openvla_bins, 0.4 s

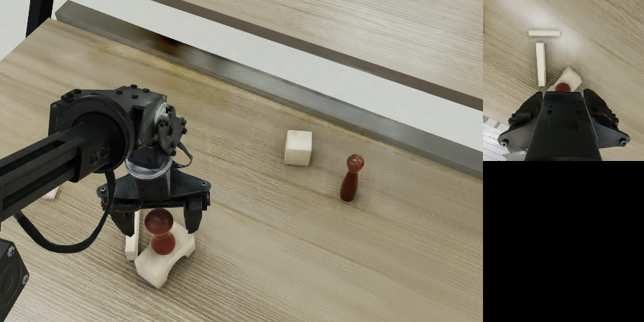R -79 56 600, 0 60 80, 100 -4 4, 49. Camera 593, 0 -60 -80

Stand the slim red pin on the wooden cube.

128 120 113 127 128 128 255
